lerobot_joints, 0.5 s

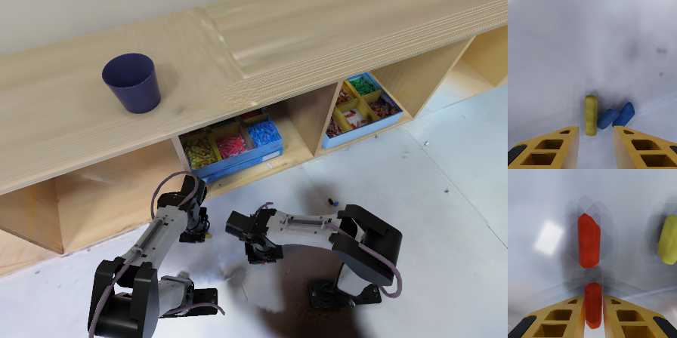R joints 61 94 50 -48 -3 59, 109 -5 18, -7 1 -100, 3 -100 -1, 10. L joints -13 73 38 -51 1 -97, 196 184 44, 9 -2 -100, 99 -11 9, 22. Camera -99 31 913, 50 -3 -86, -6 -100 0
{"right_j1.pos": 61.3, "right_j2.pos": 93.7, "right_j3.pos": 50.3, "right_j4.pos": -48.3, "right_j5.pos": -3.4, "right_j6.pos": 59.4, "right_grip.pos": 11, "left_j1.pos": -13.0, "left_j2.pos": 72.7, "left_j3.pos": 38.4, "left_j4.pos": -50.6, "left_j5.pos": 0.8, "left_j6.pos": -96.6, "left_grip.pos": 23}

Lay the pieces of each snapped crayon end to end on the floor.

{"right_j1.pos": 61.3, "right_j2.pos": 93.8, "right_j3.pos": 50.4, "right_j4.pos": -47.5, "right_j5.pos": -2.2, "right_j6.pos": 60.9, "right_grip.pos": 0, "left_j1.pos": -13.0, "left_j2.pos": 75.8, "left_j3.pos": 38.1, "left_j4.pos": -49.2, "left_j5.pos": -1.3, "left_j6.pos": -95.7, "left_grip.pos": 24}
